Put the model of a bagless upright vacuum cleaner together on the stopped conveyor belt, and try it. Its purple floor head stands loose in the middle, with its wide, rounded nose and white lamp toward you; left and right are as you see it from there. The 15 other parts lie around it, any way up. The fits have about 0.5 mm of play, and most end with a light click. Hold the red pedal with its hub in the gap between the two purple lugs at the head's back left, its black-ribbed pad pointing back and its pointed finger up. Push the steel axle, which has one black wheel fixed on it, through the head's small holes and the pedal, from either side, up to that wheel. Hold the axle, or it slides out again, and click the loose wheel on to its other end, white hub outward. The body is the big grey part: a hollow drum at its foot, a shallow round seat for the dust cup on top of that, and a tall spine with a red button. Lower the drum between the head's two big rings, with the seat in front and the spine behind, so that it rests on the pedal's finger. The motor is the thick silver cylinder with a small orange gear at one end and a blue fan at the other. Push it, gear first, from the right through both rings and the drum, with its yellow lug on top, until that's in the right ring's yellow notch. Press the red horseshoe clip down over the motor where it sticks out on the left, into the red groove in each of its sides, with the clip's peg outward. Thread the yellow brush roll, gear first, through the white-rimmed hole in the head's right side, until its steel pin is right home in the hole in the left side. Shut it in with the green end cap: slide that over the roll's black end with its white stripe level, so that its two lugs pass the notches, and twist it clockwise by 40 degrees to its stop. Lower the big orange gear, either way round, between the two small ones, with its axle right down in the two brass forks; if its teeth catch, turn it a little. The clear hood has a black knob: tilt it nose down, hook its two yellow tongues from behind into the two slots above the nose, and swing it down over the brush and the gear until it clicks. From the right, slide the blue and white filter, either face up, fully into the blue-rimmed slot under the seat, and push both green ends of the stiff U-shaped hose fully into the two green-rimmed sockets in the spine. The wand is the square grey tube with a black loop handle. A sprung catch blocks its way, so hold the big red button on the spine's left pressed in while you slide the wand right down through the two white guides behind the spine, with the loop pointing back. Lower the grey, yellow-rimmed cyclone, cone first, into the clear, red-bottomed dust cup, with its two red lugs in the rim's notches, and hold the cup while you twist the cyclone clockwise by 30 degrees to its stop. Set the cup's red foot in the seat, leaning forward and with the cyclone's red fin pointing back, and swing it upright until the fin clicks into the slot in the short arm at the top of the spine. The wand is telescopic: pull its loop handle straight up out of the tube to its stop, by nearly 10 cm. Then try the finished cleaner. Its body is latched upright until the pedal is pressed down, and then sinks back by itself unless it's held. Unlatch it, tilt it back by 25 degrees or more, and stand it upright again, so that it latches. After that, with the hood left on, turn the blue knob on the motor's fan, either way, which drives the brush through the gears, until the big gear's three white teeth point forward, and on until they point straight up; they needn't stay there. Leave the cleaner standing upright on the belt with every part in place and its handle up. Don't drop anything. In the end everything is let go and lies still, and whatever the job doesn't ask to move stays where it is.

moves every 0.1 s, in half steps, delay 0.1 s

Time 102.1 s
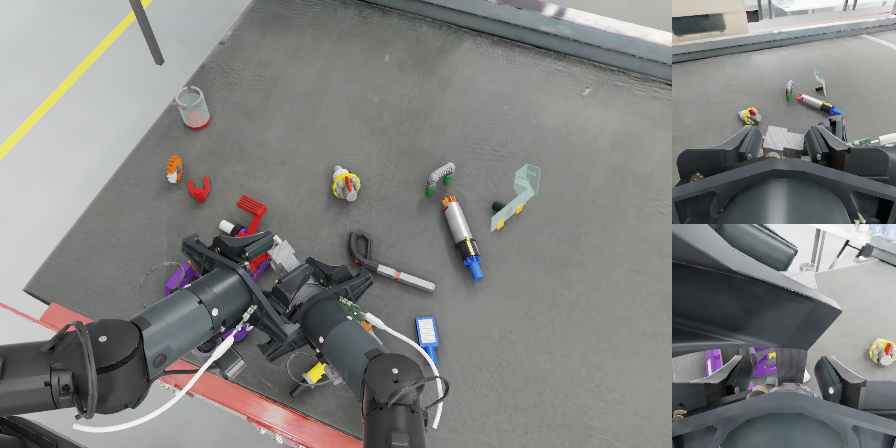C560 R485651318447544572579494562055 L487629316558544568575502434042

R491500523505498496500
R493498520505498496500
R493498520
R493500520
R493500520503500497500
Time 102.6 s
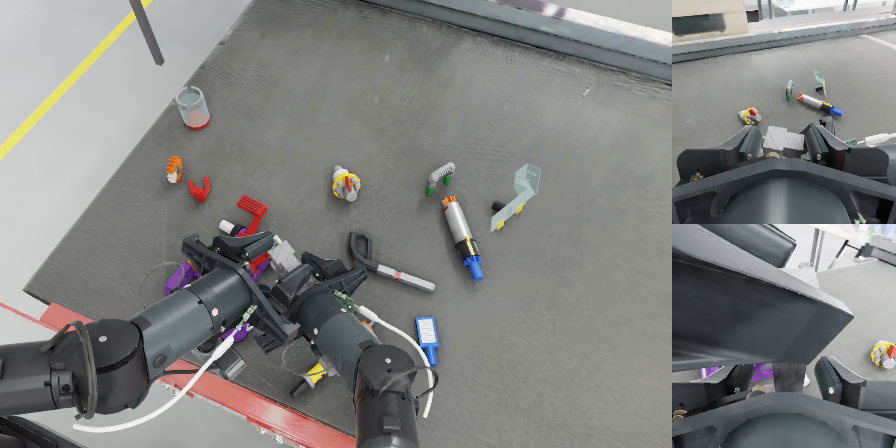C560 R483652320447544572579494561055 L487629316558544568575502434042

R494498517
R496494512
R497492510
R498490507503496497500
R498490505503496497500
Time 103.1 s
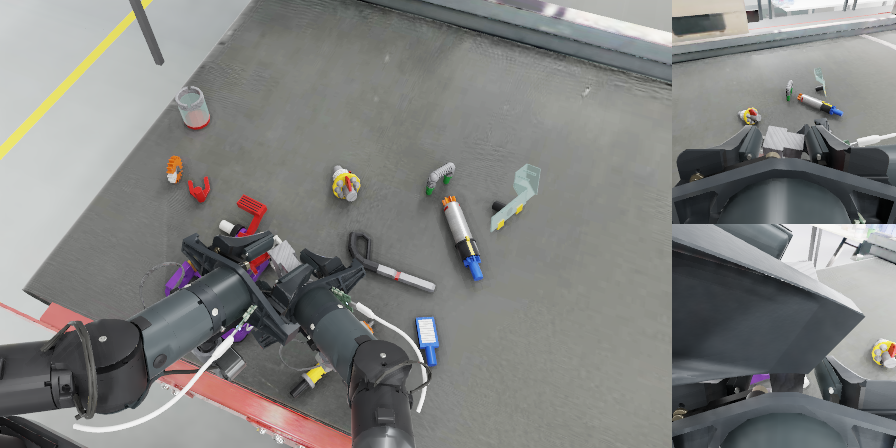C560 R483654322448544573580495560055 L487629316558544568575502434042

R498490505503496497500
R497490503503496497500
R497492503503496497500
R498496501
hold
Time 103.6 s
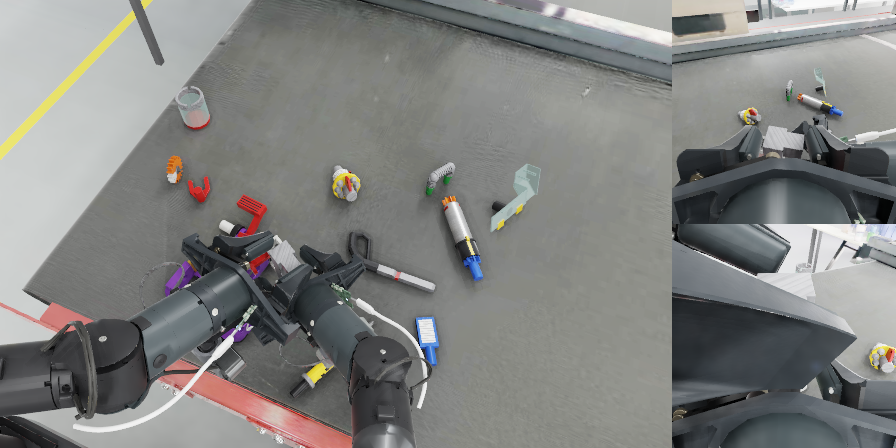C560 R483653323448544573579493561055 L487629316558544568575502434042

hold
hold
R497500499500500500460
R498500501500500500460
R500500500500500500460
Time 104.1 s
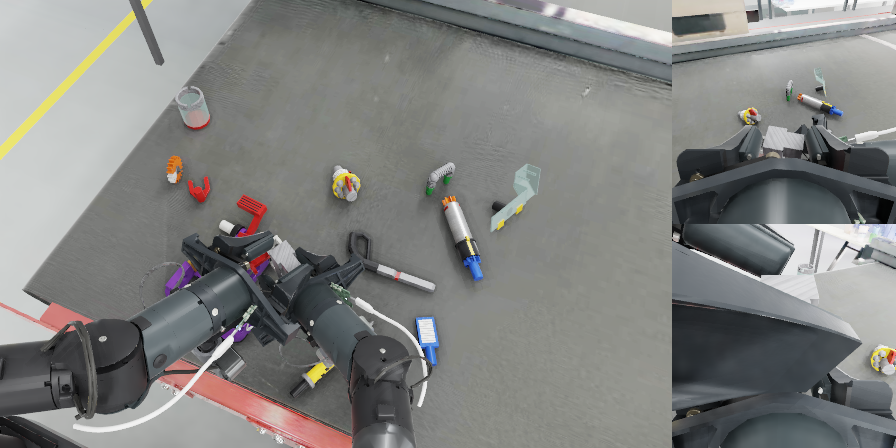C560 R483653323447544573579493561027 L487629316558544568575502434042

R500500500500500500474
R500500500501500497474
R500500500501500497474
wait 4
L500502496500502500514
R499500498500500500490 L503504492497502499513
L503504492497502499511
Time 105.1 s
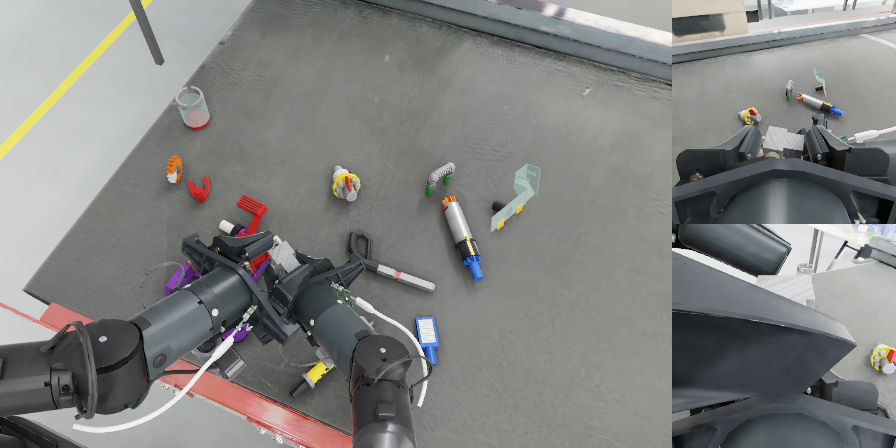C560 R482653323448545573578492562026 L487629316558544568575502434052

L503504492
L494500483
L486494473
L479492467
L475496469
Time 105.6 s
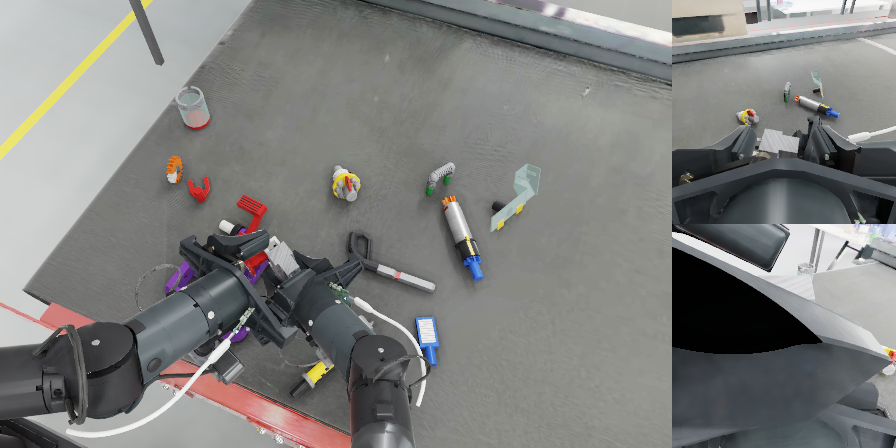C560 R482653323448545573578492562026 L487626313560543567575500434053

L477502472500500506500
L480506480500500506500
L479506484500500506500
L480506486500500506500
L482506487500500506500
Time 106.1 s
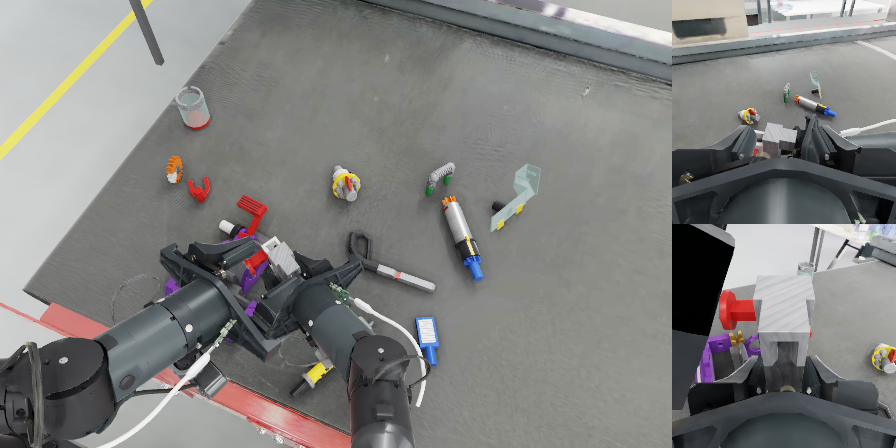C560 R482653323447545572579493561026 L483623310559543568575499434053

L482508487501500508500
L487510488501502508500
L490514491503502507500
L495516493503502507500
L496518495503502507500
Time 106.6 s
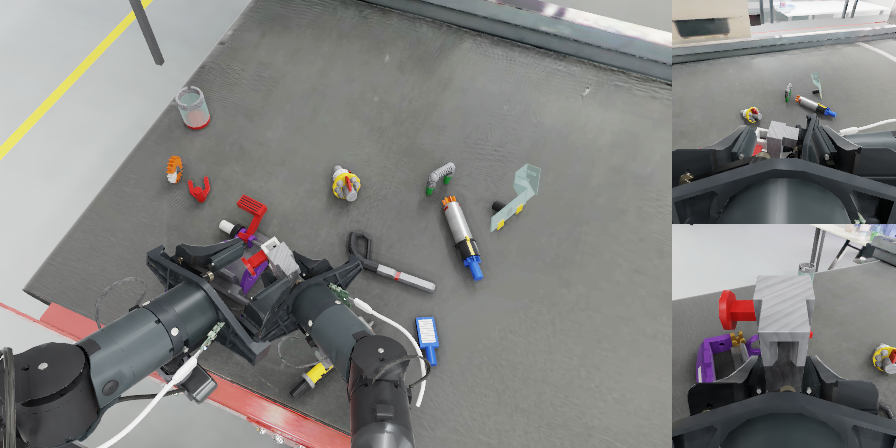C560 R482653322447545572578493562026 L481622309559543568576499435053

L496516495503502507500
L498516494503502507500
L499512496502502506500
L499506498
hold
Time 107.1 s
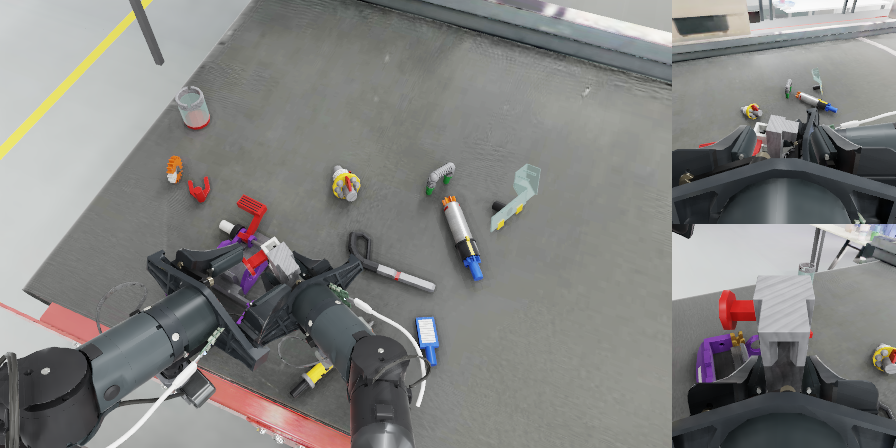C560 R482653322447545572578493562026 L481624308558544568576501435053

hold
hold
hold
L494498507497496497500
L485494512490492491500
L477492519484488485500
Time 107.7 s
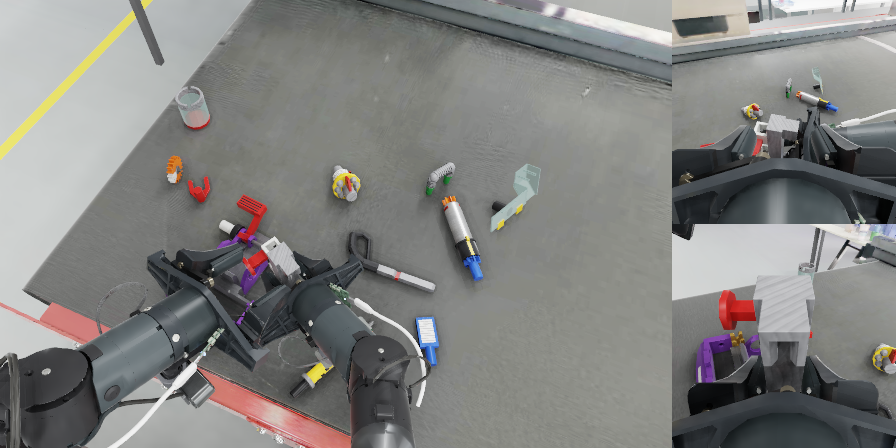C560 R482653322447545572578493562026 L481624308558544568575501434053

L471492524477484479500
L469494525476482475500
L470494522473482474500
L472496521473482474500
L474496521472484472500
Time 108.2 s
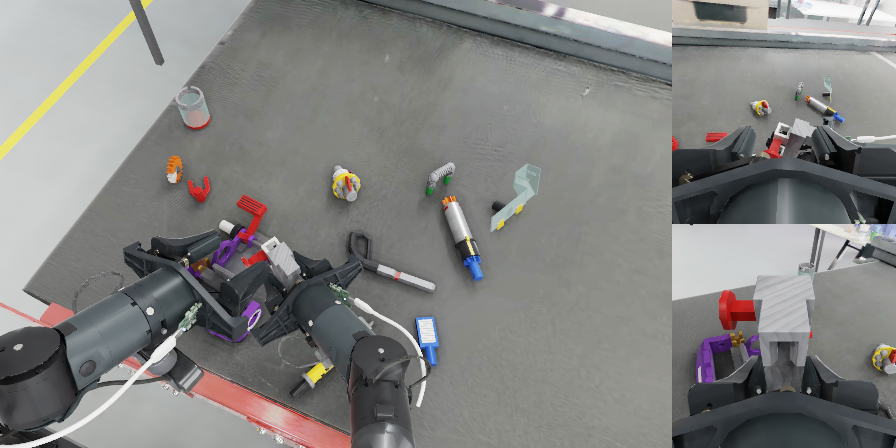C560 R482653322447544572578493562026 L473622313555545570582485445053

L473498519472482470500
L475498518471482468500
L472500517468480467500
L472500517468480467500
R495490498506494493490 L472500517468480465500
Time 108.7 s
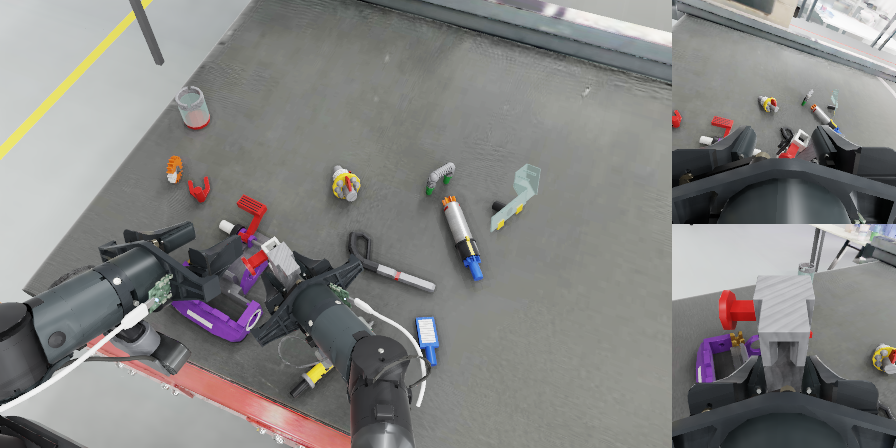C560 R482653322447544572578493562026 L465621319552548571585461463053

R490482495512488487490 L472502517466478462500
R482474492518482480490 L472502517465478460500
R475468490524476472490 L473502514465478460500
R473466491527472469490 L475502514467478459500
R471464492528470466490 L476504511467478459500
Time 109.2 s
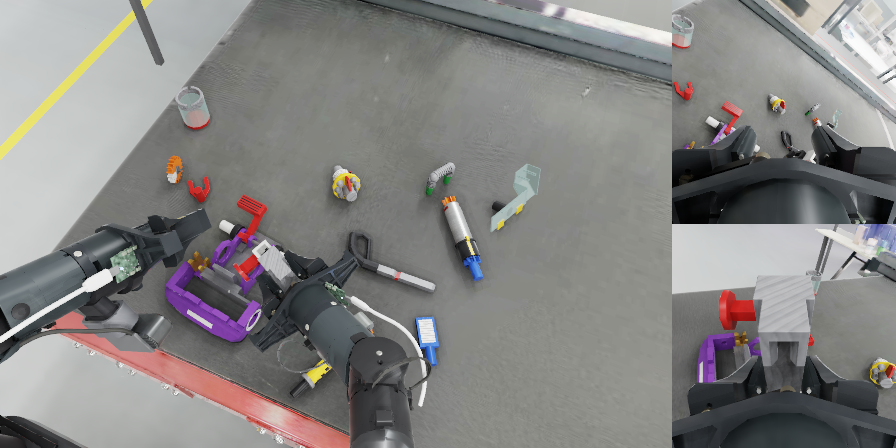C560 R480650321445544571572482567026 L456621323550550571580442485053

R471468492528470466490 L478504510467478457500
R473470491529470463490 L480504510467478457500
R473472491529472463490 L482506509468478456500
R476474492531472463490 L482506509468478456500
R479476495531472463490 L484506508470478454500
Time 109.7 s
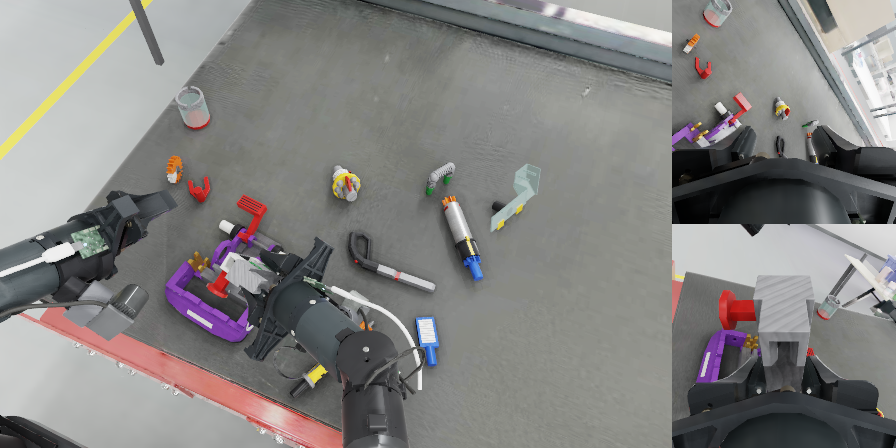C560 R474644318439544566548455575026 L446622326547552572564424513053

R481476496531472463490 L486506508470478454500
R482478498533474462490 L488506507470476454500
R484478497533476462490 L488506507470476454500
R487480499532476460490 L489506506471476451500
R488480502532476460490 L492506507471476451500
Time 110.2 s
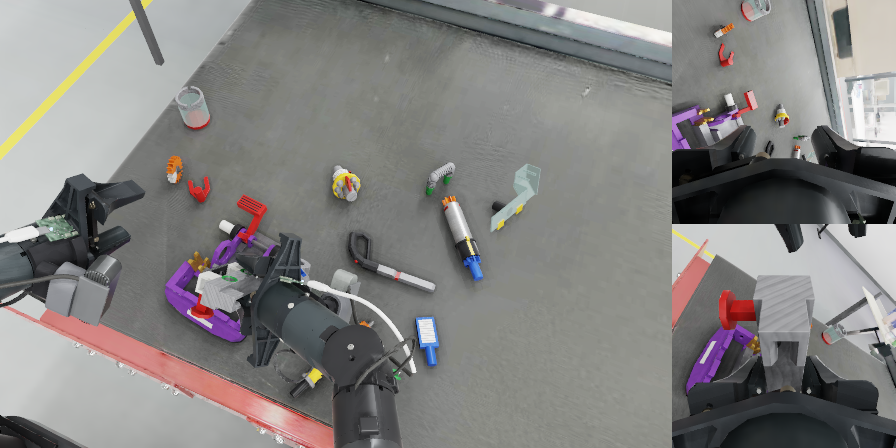C560 R470641315435546561523436573026 L438624328544553572543417535053

R491480504534476461490 L492508507471476451500
R493480505534478461490 L492508507473476450500
R494480507534478461490 L492508507473476450500
R495482510534480461490 L495508508475474450500
R498482511536480461490 L495508508475474450500
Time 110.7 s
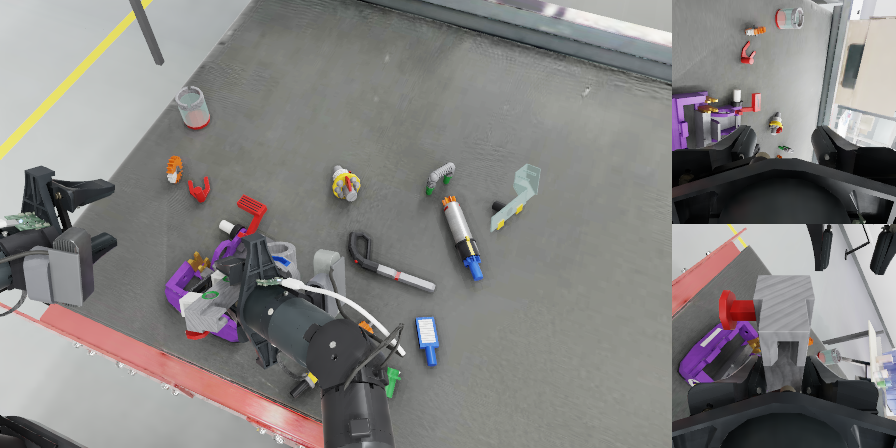C560 R466639311434552554489422562026 L429627329542555572512418556053

R499482513537480462490 L497508508474474448500
R502480516539480462490 L497508510476474447500
R501480519539480462490 L497506510476474447500
R503480520539482462490 L496508512478472448500
R504480522539482462490 L496508512478472448500
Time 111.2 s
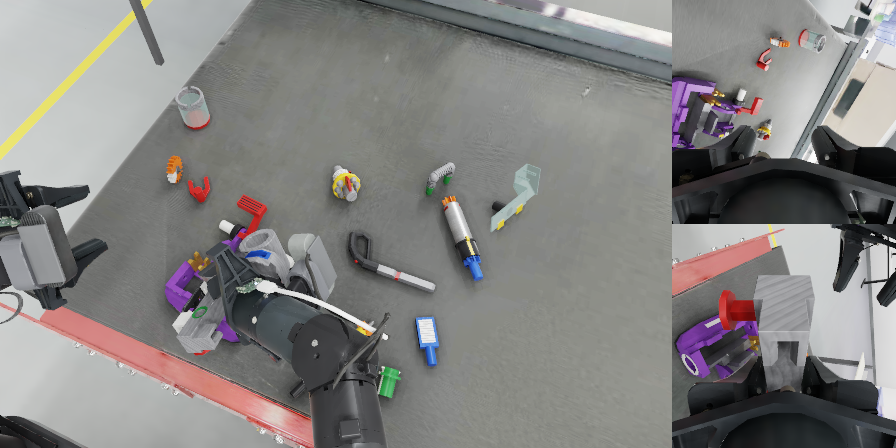C560 R464638309435557551463418544026 L423631329539556573484426566053

R505480526539482462490 L496508512478470448500
R506480528542482463490 L496508512480470448500
R507480529542482463490 L496508512479470446500
R506482532542482463490 L497508514482470447500
R506482534541482461490 L497508514482470447500
